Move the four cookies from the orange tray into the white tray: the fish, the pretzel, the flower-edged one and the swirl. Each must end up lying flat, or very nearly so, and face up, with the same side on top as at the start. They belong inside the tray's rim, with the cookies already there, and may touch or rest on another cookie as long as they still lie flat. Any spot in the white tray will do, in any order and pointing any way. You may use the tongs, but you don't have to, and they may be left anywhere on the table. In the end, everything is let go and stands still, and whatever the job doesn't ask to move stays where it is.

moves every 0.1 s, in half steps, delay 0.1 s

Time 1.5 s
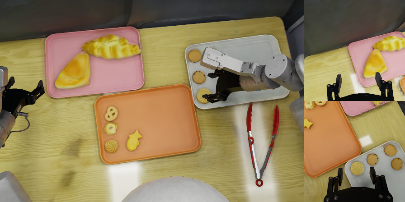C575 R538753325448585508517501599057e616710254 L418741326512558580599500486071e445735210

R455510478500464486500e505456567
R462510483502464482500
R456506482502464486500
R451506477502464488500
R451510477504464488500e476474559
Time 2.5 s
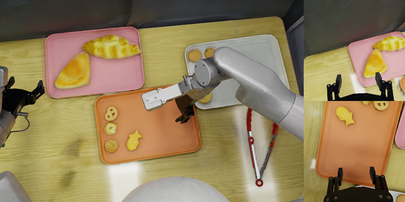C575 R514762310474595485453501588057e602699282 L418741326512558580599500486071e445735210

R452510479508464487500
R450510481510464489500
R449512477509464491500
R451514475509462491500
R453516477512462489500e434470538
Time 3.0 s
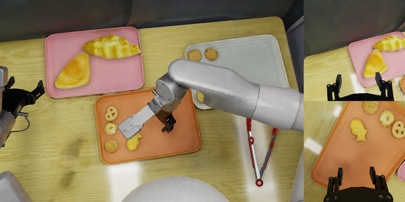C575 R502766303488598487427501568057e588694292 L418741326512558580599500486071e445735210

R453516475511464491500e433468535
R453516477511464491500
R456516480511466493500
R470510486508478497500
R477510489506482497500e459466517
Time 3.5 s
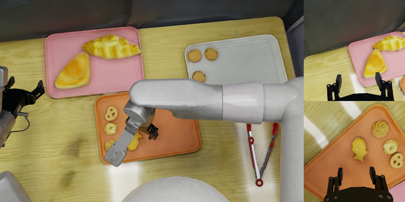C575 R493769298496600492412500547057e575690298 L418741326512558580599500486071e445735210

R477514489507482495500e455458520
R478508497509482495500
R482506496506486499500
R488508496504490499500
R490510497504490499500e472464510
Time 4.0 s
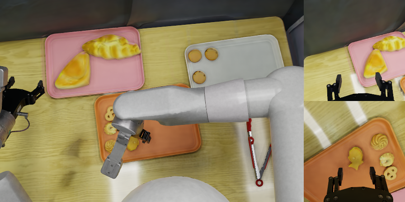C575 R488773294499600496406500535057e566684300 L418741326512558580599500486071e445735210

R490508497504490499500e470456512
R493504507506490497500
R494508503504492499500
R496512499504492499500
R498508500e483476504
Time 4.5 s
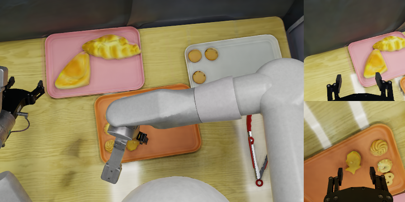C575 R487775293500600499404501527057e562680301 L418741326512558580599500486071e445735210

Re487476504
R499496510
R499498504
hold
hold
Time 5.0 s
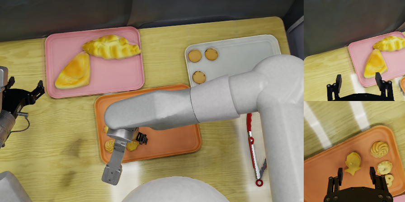C575 R487775294501600500404501527057e560678302 L418741326512558580599500486071e445735210

hold
R502506502
R506510503
R508512503
R508514501
R510514501e498490502
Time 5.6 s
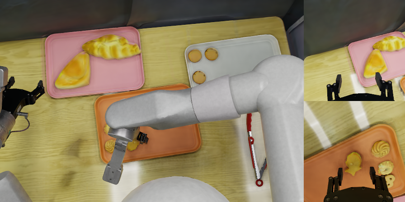C575 R487777295501600500404500527057e560678302 L418741326512558580599500486071e445735210

R508512501e498488502
R505508505
R502512502
R502514500
R500516498
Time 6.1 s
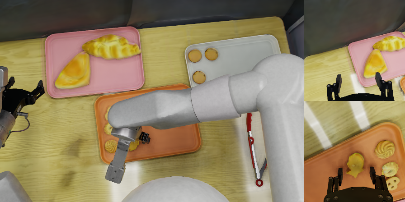C575 R489780295501600500404500527057e560678301 L418741326512558580599500486071e445735210

R500516498
R503516496
R502516498
R500514498
R500512498
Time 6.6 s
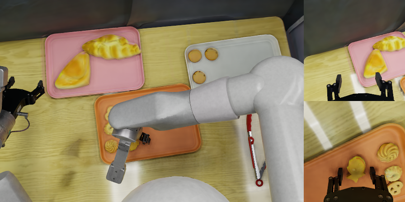C575 R489784295501600500404501527057e559680301 L418741326512558580599500486071e445735210

R501512496
R500500500
hold
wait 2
R500500500500500500462
R500498500500500500462
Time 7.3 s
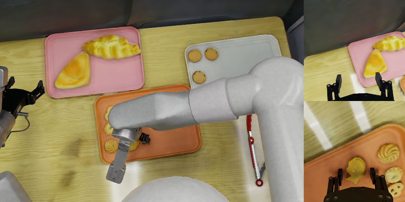C575 R488784295501600500404500527045e559680301 L418741326512558580599500486071e445735210

R502500498500500500473
R500500498500500500484
R500484498500500500484
R500470500500500500484
R509458509
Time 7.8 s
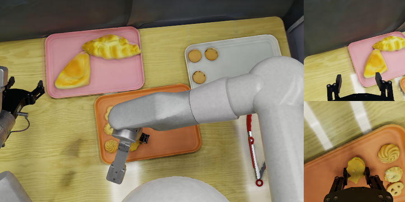C575 R489780295501600500404501527036e561678301 L418741326512558580599500486071e445735210

R518452515
R515468512
R503488506
hold
hold
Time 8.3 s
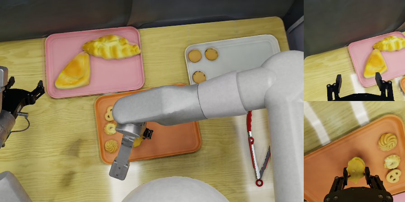C575 R492775297501600500404501527036e566674302 L418741326512558580599500486071e445735210

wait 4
R519496511
R539494521
R556494536
R561496539
R563498539
R563498539
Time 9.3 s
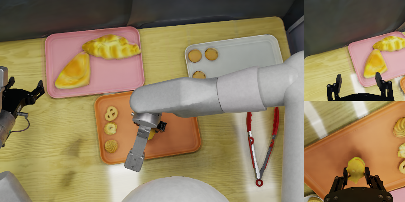C575 R504774304500600500404500527036e575671302 L418741326512558580599500486071e445735210

R565498539e547474494
R565500539e545474492
R565498541
R563498539
R563500539
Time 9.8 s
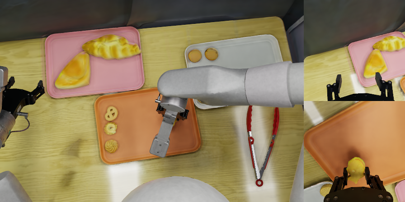C575 R521774313500600500404500526036e588666300 L418741326512558580599500486071e445735210

R563502539
R565502539
R565502541
R565504541
R565504541
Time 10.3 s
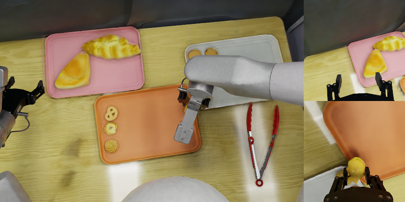C575 R535775321500600500403500526036e597665296 L418741326512558580599500486071e445735210

R565506541
R565506541e535510480
R565510539e533514480
R558514532
R539510521
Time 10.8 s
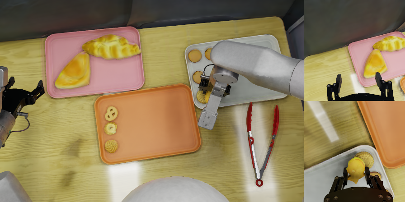C575 R550777330500600500404500526036e604665293 L418741326512558580599500486071e445735210

R532510518
R530514516
R532514516
R525512511
R517512508
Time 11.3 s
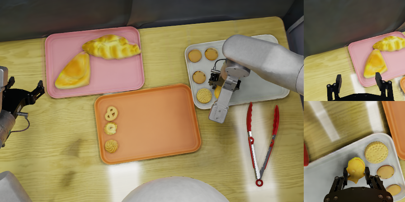C575 R556779334500600500404500527036e606666292 L418741326512558580599500486071e445735210

R512514504
R512516504
R510514503
R506514503
R504516501
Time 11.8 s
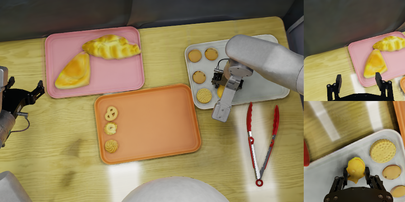C575 R558782335500600500404500527036e605667292 L418741326512558580599500486071e445735210

R504512501
R504508501
R502504500
hold
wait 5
R502498502500500500516
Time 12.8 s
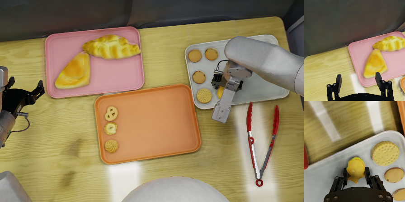C575 R558783335501600500404500527035e605668292 L418741326512558580599500486071e445735210

R500496502500500500516
R496474499500500500513
R490454499
R464458495
R441470492502502502500
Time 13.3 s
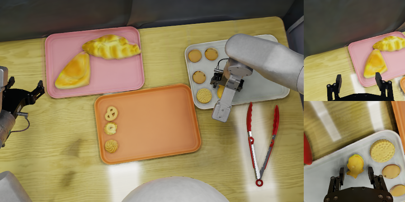C575 R556778334501600500404501528050e605666292 L418741326512558580599500486071e445735210

R427480484
R427484484
R427488484500500500500e470512516
R427490484e468516516
R426494478
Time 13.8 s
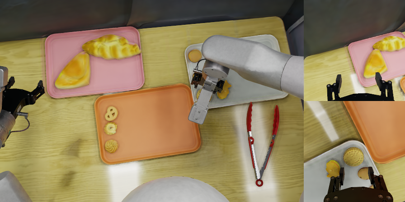C575 R539774331501600501405501530050e598667296 L418741326512558580599500486071e445735210

R426496478498500502500
R426496480
R430496482500502502500
R430496482
R430498482
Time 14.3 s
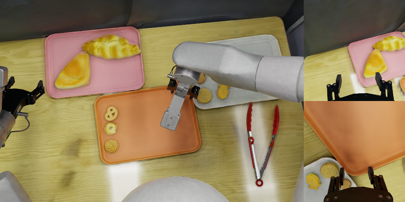C575 R520773326500600501405500531050e585669300 L418741326512558580599500486071e445735210

R428498482
R428498482500502500500
R428498482e438500510
R428500480e436498508
R431500485
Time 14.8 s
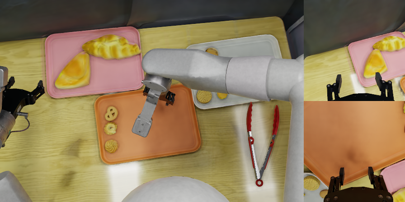C575 R504773322500600500405500533050e573671302 L418741326512558580599500486071e445735210

R429500484500502500500
R430500482
R428502480
R430504480
R436504481498502500500
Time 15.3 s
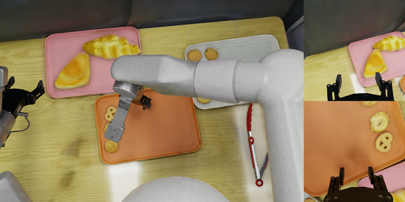C575 R487774319501600501406500534050e559674302 L418741326512558580599500486071e445735210

R455502486
R463504489
R467504492
R469504490
R477502491
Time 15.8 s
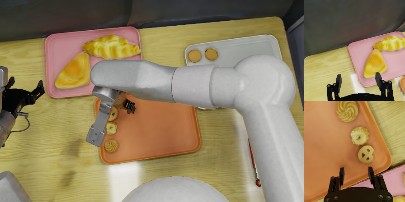C575 R477775317501600501406501535050e549676300 L418741326512558580599500486071e445735210

R481502491
R483502494
R485502494
R485502494
R487506494
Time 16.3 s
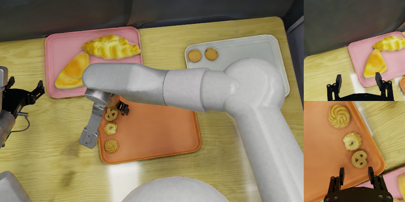C575 R473776316501600501406501535050e545678299 L418741326512558580599500486071e445735210

R489508494
R492506497
R496502497
hold
hold
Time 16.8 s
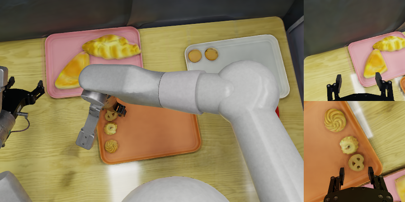C575 R472777315501600500406501535050e543679298 L418741326512558580599500486071e445735210

hold
R500504498
R502510498
R504514499
R504514499
R502512498
R502512500
R500514500
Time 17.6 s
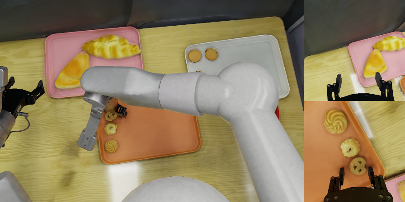C575 R472780315501600500406501535050e543681297 L418741326512558580599500486071e445735210

R500514500
R500514500
R500512500
R500512500
R500512500
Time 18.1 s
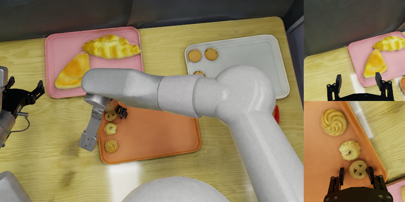C575 R472783315501600500406501535050e542682297 L418741326512558580599500486071e445735210

R500512500
R500500500
R500500500
hold
hold
R500500500500500500466
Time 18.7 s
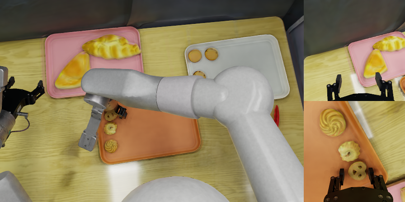C575 R472784315501600500406501535045e542683296 L418741326512558580599500486071e445735210

R500500500500500500466
R502500500500500500477
R502500500500500500483
R500486500500500500483
R500470500500500500482
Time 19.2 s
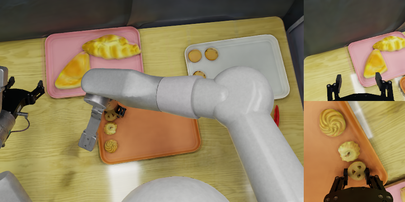C575 R472783315501600500406501535035e543682297 L418741326512558580599500486071e445735210

R509456507
R520450513
R515468512
R503486506
R498496500
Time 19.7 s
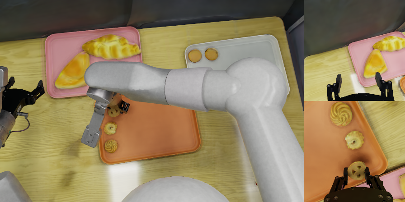C575 R475776317501600500406501535035e547677299 L418741326512558580599500486071e445735210

hold
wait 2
R519496509
R540494517
R555496526
R561496528
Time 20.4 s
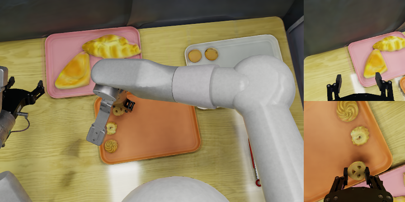C575 R483775319500600500406501535035e554676301 L418741326512558580599500486071e445735210

R567498529
R567498529
R567498529
R565498529
R565500529
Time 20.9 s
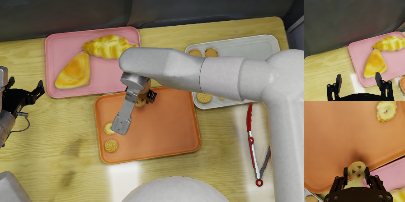C575 R499774326500600500406501535035e567672303 L418741326512558580599500486071e445735210

R565500527
R565500527e542478500
R565500529e540478499
R566500531
R567500529
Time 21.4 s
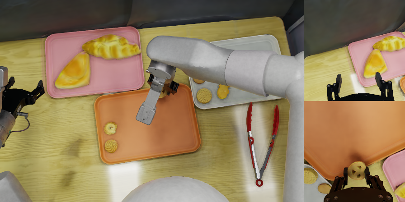C575 R513774333500600500406500535035e576669302 L418741326512558580599500486071e445735210

R565502527
R565502527
R565504527
R567504527
R567504529
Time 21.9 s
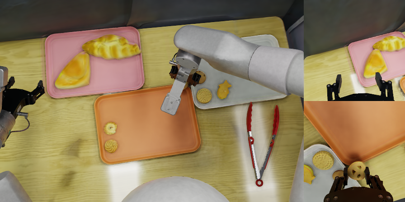C575 R529775339500600500406500534035e586668300 L418741326512558580599500486071e445735210

R567504529
R567506529
R567508529
R565510529
R557512524
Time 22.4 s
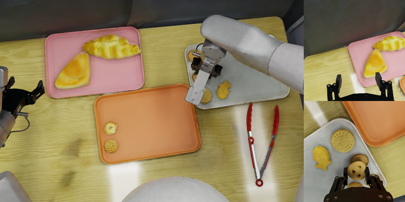C575 R546777347500600500406500534035e593668298 L418741326512558580599500486071e445735210

R542510516e517514492
R533512510e515516492
R527514510
R527514510
R521510507
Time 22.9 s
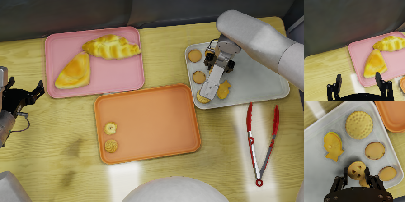C575 R554779350500600500406500535035e596670297 L418741326512558580599500486071e445735210

R516512504
R512514502
R510516501
R506514501
R504514499
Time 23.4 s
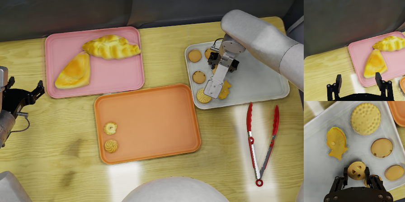C575 R556781350500600500406500535035e596671297 L418741326512558580599500486071e445735210

R502516498
R502512498
R500506498
hold
hold
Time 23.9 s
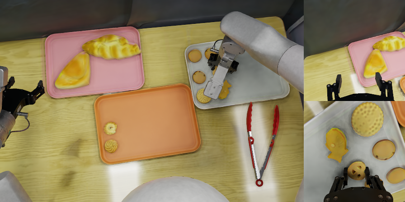C575 R556783350501600500406501535035e595672297 L418741326512558580599500486071e445735210

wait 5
R502498500500500500519
R502496500500500500519
R496476497500502500515
R491456495
R465458487502506502500
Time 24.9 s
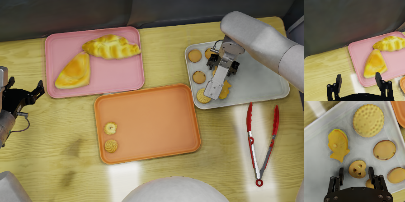C575 R555779349501600500407501537052e595671297 L418741326512558580599500486071e445735210

R447468477502512502500
R438480467500510502500
R436484467500510502500
R434488465500510500500
R432490465500510500500
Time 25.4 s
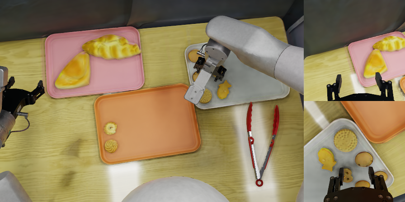C575 R540775341501600500412501547052e594669298 L418741326512558580599500486071e445735210

R432490465500510502500
R434492465500510502500
R434494463498510502500
R433496461498510502500
R435496461500510500500
